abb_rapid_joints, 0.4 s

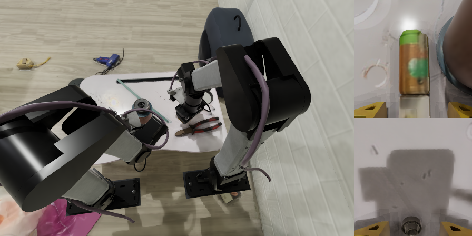R joints 10 104 45 -30 1 -25, 262 -128 22, 3 -1 -100, 57 -82 2, 35. L joints -46 97 14 11 -35 -59, 216 87 16, 60 20 -77, 31 -95 -1, 44. Camera -22 -4 650, 40 -11 -91, -13 -99 7
T_ROB_R: MoveAbsJ [10.3,104.0,44.7,-29.6,1.0,-24.6], vmax, fine, tool0;
T_ROB_R: g_MoveTo 34.9;
T_ROB_L: MoveAbsJ [-46.4,96.6,14.4,11.0,-34.7,-58.7], vmax, fine, tool0;
T_ROB_L: g_MoveTo 43.6;

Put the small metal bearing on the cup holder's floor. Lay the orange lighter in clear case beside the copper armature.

T_ROB_R: MoveAbsJ [10.2,106.2,44.6,-29.5,0.9,-24.7], vmax, fine, tool0;
T_ROB_R: g_MoveTo 35.3;
T_ROB_L: g_MoveTo 43.9;
